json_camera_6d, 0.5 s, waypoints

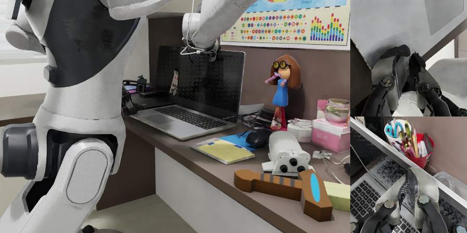R 129 -231 1157, 22 12 97, 97 7 -23, 0. L -164 -19 1212, 57 77 -29, 19 -46 -87, 0. Camera 337, 0 -96 -27
{"right": {"position": [0.129, -0.231, 1.157], "rotation": [0.095, -0.990, 0.106, 0.972, 0.070, -0.225], "gripper": 0.000}, "left": {"position": [-0.164, -0.019, 1.212], "rotation": [0.802, -0.440, 0.404, 0.185, -0.461, -0.868], "gripper": 0.000}}

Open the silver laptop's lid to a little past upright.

{"right": {"position": [0.149, -0.232, 1.169], "rotation": [0.092, -0.990, 0.105, 0.970, 0.066, -0.233], "gripper": 0.000}, "left": {"position": [-0.165, -0.017, 1.216], "rotation": [0.805, -0.437, 0.401, 0.191, -0.450, -0.873], "gripper": 0.000}}
